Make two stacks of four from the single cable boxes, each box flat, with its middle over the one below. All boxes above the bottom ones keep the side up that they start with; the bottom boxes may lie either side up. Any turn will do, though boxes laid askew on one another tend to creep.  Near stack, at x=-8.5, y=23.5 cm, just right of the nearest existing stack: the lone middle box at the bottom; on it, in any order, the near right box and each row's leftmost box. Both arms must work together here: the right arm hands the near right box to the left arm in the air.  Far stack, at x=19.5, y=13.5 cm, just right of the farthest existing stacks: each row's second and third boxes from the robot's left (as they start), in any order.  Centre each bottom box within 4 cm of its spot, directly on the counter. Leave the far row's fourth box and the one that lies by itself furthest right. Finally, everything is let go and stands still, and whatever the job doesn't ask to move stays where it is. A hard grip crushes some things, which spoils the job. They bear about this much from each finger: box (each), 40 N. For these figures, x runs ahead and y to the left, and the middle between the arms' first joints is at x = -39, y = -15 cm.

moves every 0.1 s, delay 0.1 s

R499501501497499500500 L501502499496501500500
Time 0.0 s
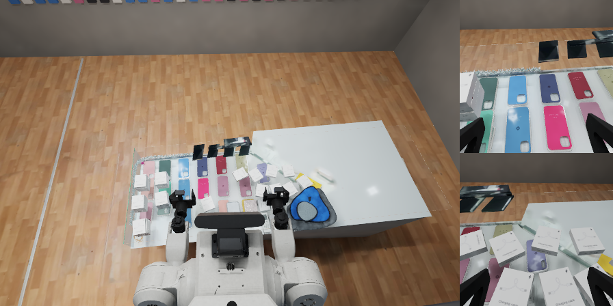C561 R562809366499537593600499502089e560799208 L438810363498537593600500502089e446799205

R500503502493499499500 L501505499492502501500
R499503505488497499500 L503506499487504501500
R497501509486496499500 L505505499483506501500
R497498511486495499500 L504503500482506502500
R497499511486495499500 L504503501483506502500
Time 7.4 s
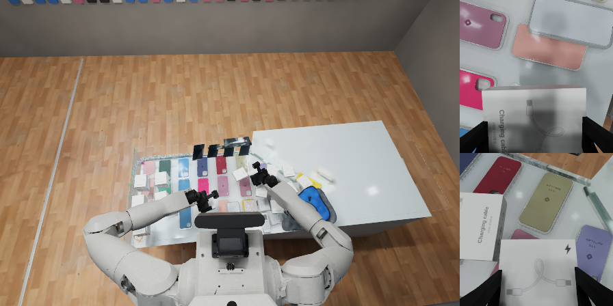C561 R539847403465574557586501552062e617781284 L469847354533594511534499406074e367755294

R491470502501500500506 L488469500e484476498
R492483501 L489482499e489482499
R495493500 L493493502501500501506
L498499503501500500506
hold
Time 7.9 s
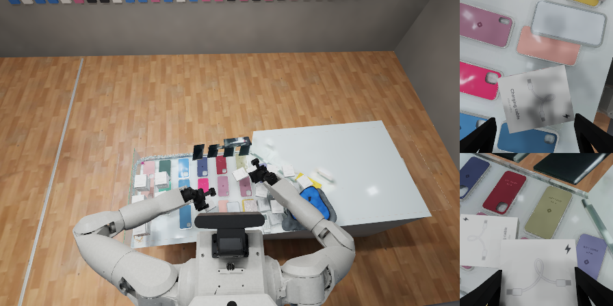C561 R537837403465574558586501552062e618780284 L466837354533594512535499406066e362749292

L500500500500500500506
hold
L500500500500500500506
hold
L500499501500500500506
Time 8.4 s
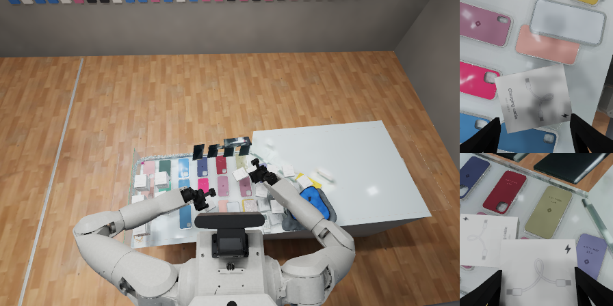C561 R537838403465574557586501552062e618780284 L466838354533594511535499406060e362749292

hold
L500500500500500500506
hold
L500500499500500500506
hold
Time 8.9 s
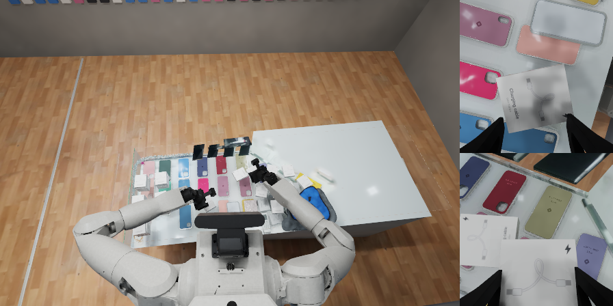C561 R537838403465574557586501552062e618780284 L466838354533594511535499406054e362748293

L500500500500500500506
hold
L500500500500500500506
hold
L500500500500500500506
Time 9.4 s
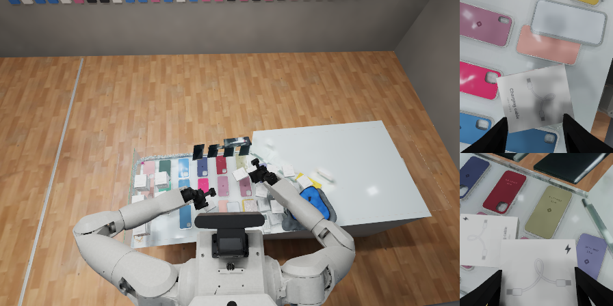C561 R537838403465574557586501552062e618780284 L466838354533594512535499406047e362748293

hold
L500500500500500500506
hold
L500500500500500500506
hold
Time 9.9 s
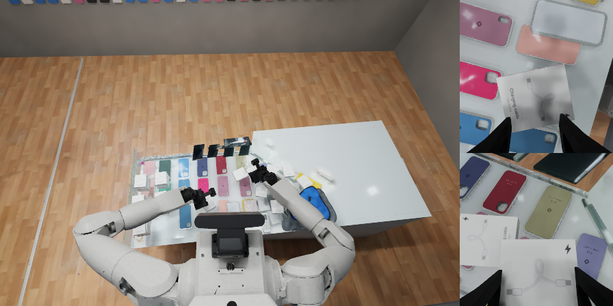C561 R537838403465574557586501552062e618780284 L466838354533594512535499406041e362748293

L500500500500500500506
hold
L500500500500500500506
hold
L500500500500500500506
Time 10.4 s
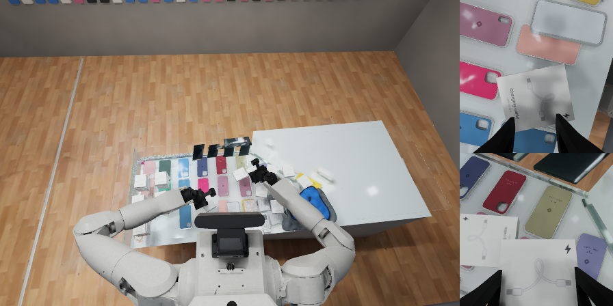C561 R537838403465574557586501552062e618780284 L466838354533594512535499406035e362748293

hold
L500500500500500500506
hold
L500500500500500500506
hold
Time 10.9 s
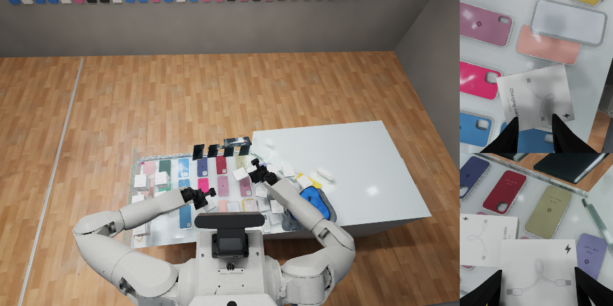C561 R537838403465574557586501552062e618780284 L466838354533594512535499406028e362748293

L500500500500500500506
hold
L500500500500500500506
hold
L500500500500500500506
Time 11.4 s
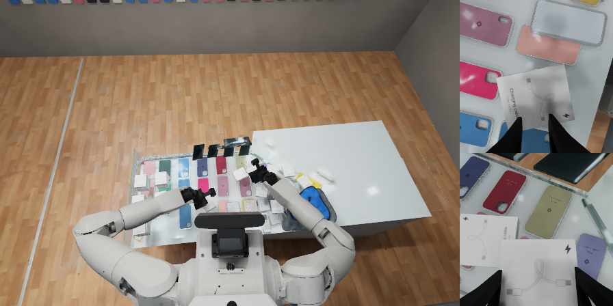C561 R537838403465574557586501552062e618780284 L466838354533594512535499406022e362748293

hold
L500500500500500500506
hold
L500500500500500500506
hold
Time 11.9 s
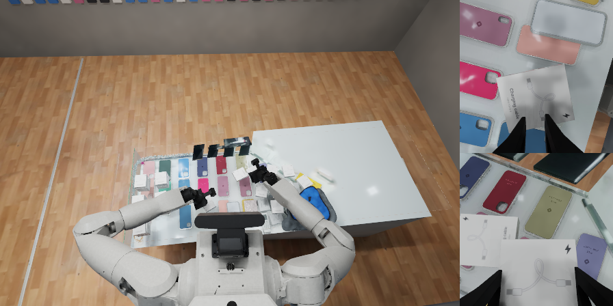C561 R537838403465574557586501552062e618780284 L466838354533594512535499406016e362748293

L500500500500500500506
hold
L500500500500500500506
hold
L500500500500500500506
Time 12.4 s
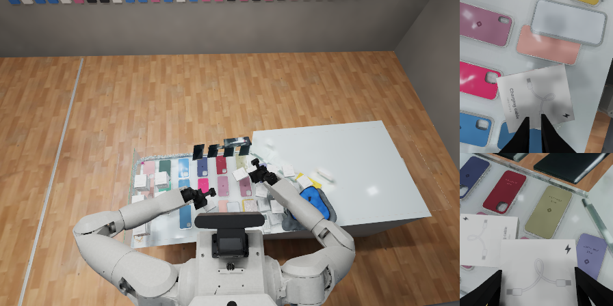C561 R537838403465574557586501552062e618780284 L466838354533594512535499406010e362748293

hold
L500500500500500500506
hold
L500500500500500500506
hold
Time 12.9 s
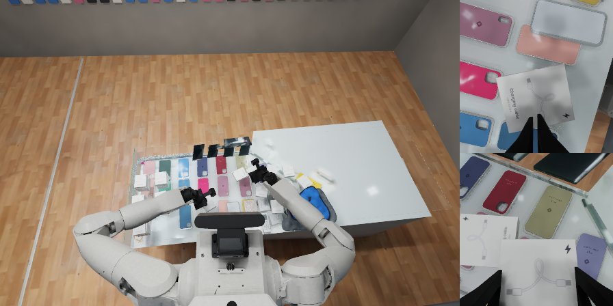C561 R537838403465574557586501552062e618780284 L466838354533594512535499406003e362748293

L500500500500500500506
hold
L500500500500500500506
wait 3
L499502497500493500540
L497504495500485500540
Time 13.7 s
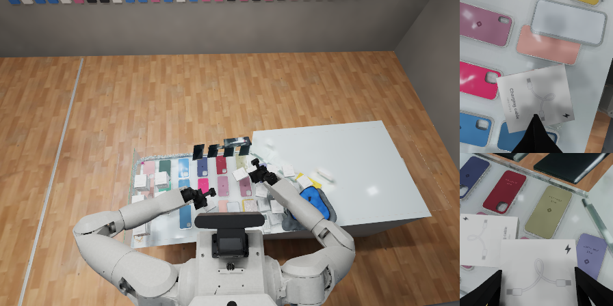C561 R537838403465574557586501552062e618780284 L466837356533593515538501408012e363749292

L499509490498489500540
L501515487497496500540
L501511495498498500540e502498507
L502508502500498500529e502495510
L504502508501498500513
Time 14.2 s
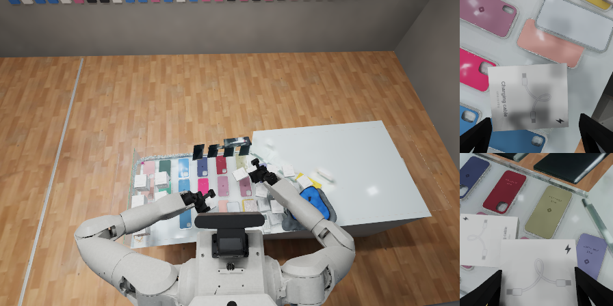C561 R537838403465574557586501552062e618780284 L466843350531594514549497413086e363752290

L504500510
L503501502
hold
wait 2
L501504500
L503508501
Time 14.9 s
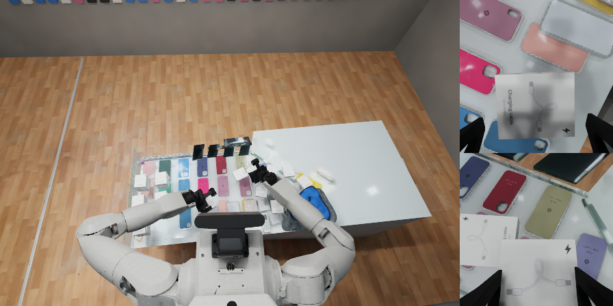C561 R537838403465574557586501552062e618780284 L467842354531594517550499413089e364752292

L504509502
L505509501
L504509501
L503508501e504499507
L502507501e503498507
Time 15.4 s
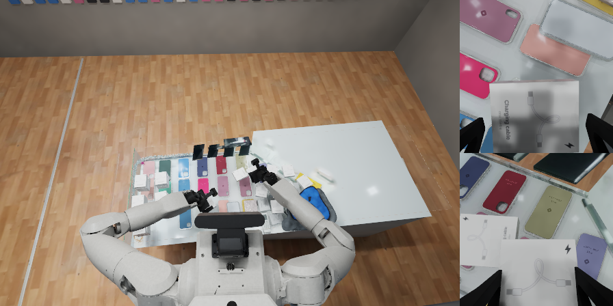C561 R537838403465574557586501552062e618780284 L468847354531594517550499414089e366754293

L503504503
L504501509
L504502506
L502502502
hold
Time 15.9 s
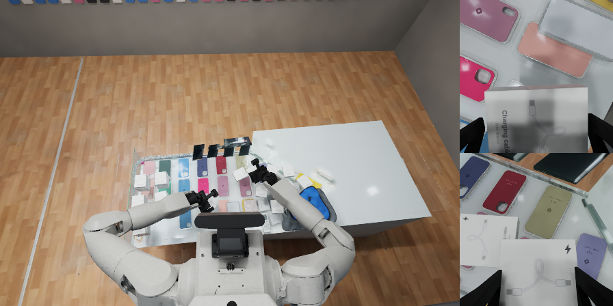C561 R537838403465574557586501552062e618780284 L469850355531594516550498413089e367754295

hold
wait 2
L500500501501500500495
L500500501501500500495
L500500500500500500492
L500500500500500500492
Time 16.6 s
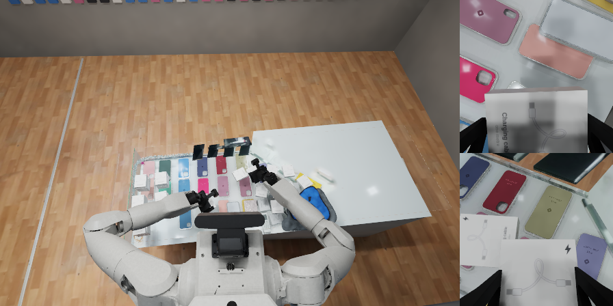C561 R537838403465574557586501552062e618780284 L469849355531594517550499414082e367754295

L500500500500500500492
L500500500500500500492
L500500500500500500492
L500500500500500500492
L500499500500500500495
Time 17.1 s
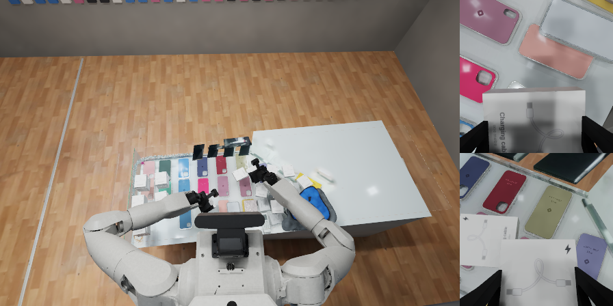C561 R537838403465574557586501552062e618780284 L469849355531594517550499414074e367754295

L500498500500500500495
L500487500500500500506
L499476500
L494470498
L487470499
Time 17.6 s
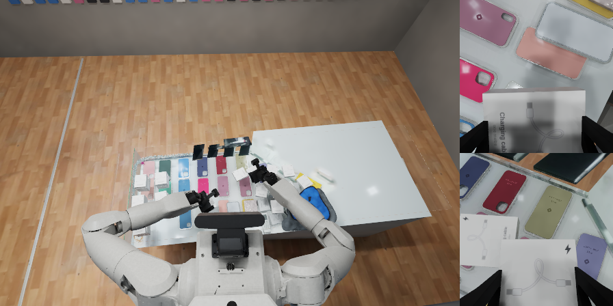C561 R537838403465574557586501552062e618780284 L470843354532593517549499413074e366753294

L488483499
L494494499
hold
hold
hold
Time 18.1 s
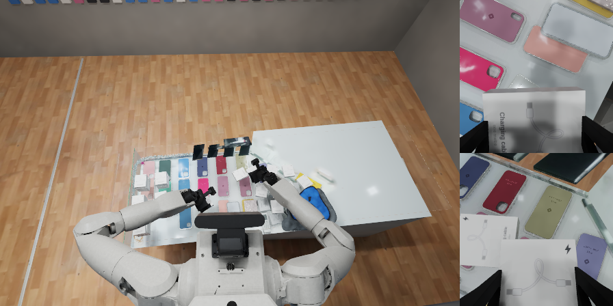C561 R537838403465574557586501552062e618780284 L466838354531593518550500414074e362748292

R488500500500498500500 L494500496499502500500
R476500499500497500500 L487499493500504500500
R465498500500496500500 L481499493501505500500
R458497499501495501500 L475498494501505501500
R467496501501496501500 L481498496501504501500
R469497501500497500500 L483497496501504500500
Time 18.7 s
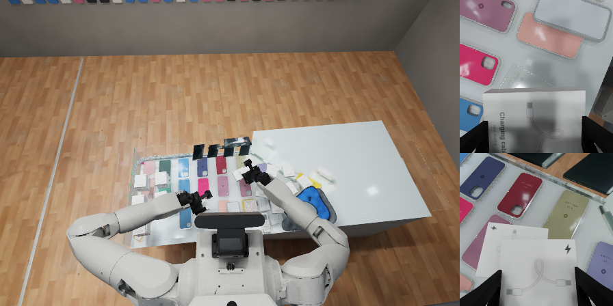C561 R525838402462574555583501556062e613782288 L460839350531594514544499410074e359744289

R466498501500496500500 L481498493500505499500
R462497502501495500500e484502517 L479497492500506500500
R471496501501497501500e490499515 L482498496501503501500e491497483
R472495502501497501500 L483497497501503500500e492499482
R469495503501497500500 L481501490500505500500
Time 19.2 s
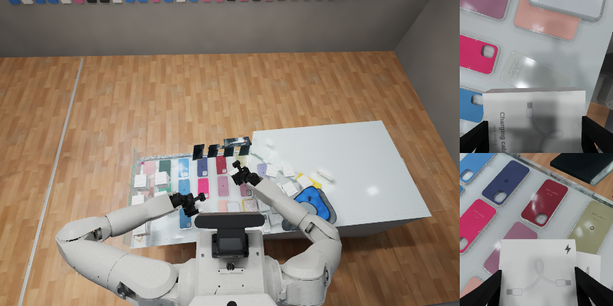C561 R509839400458574552579501562062e605785293 L451837348532594513536500407074e354739284

R463495502501496500500 L479505481498506500500
R470496501500496500500 L482503489499503500500
R468497499500496501500 L483498495501503500500
R466497500501496500500 L482497495501506500500e492495483
R462498500501496500500e481499518 L480497492501506500500e492494481
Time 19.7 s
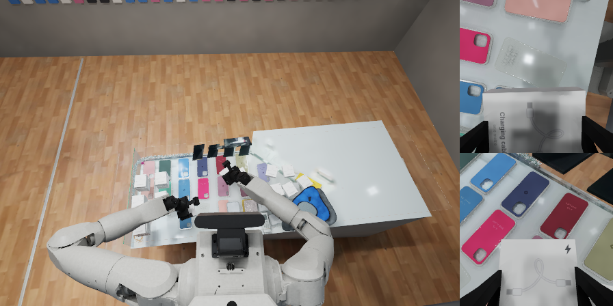C561 R493838400455574550574500567062e597786299 L443837342534594508526499403074e350736276

R473498501500497500500e488496517 L482502490500503500500
R471494502500496501500 L481505484498504501500
R468494504501496501500 L481502488499506500500
R462496503501496500500 L479499491500506500500
R470498499500497500500 L483498496501503500500
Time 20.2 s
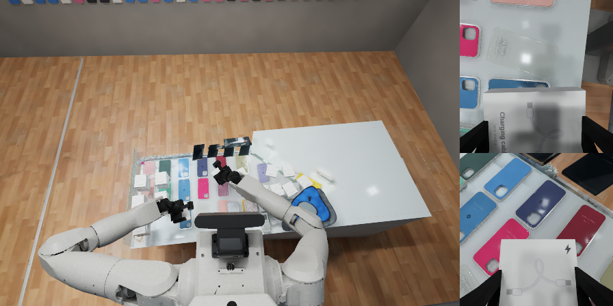C561 R479838400453574547571499571062e589786305 L435838336535594504517498401074e347732270

R467497497500496501500 L482498496501503501500
R466498499500495500500e481495517 L481499492500505500500
R463498502501495500500e478494520 L479499491500506500500e495493483
R474494504 L483499494500504500500e496496486
R471492504501498501500 L481503490500504501500
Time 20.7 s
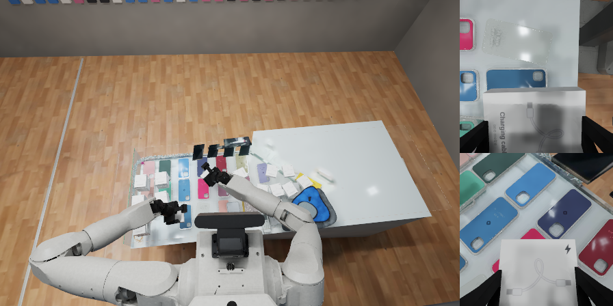C561 R465839397450575543565500576062e579785311 L428836335535594504510500401074e345728266

R465496500500496500500 L479506483498506501500
R460498500501495500500 L477504485499506500500
R468496498501496501500 L482500494500503500500
R469495499500496501500e481493514 L482502494
R466497499500496500500e477491516 L482505491500501500500
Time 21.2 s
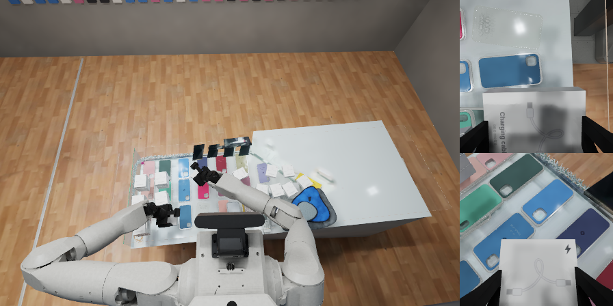C561 R447837395446574540560501580062e567784316 L418837330535594500503499400074e344725260

R464496504501496500500 L479507489
R473494504501497501500 L483506490
R472494501501497501500 L485508493
R470499498500497500500 L488510495
R470506499 L491512496
